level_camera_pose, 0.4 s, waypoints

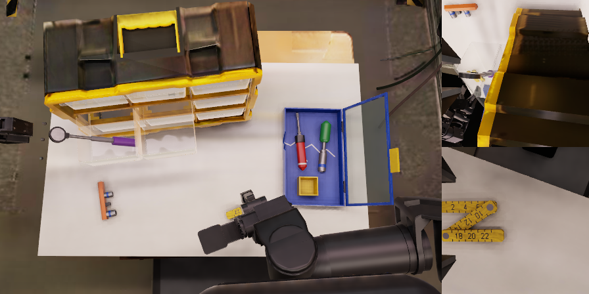R 76 908 4, -2 100 2, -36 -3 93, 79. L -374 711 161, 83 56 2, 55 -82 17, 27. Camera 975, 0 98 18, 100 0 0
R519727251498600502464497593079 L407678290583556502555418517027

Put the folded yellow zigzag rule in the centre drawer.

R518741252500600500464500593080 L407678290583556502555418517028
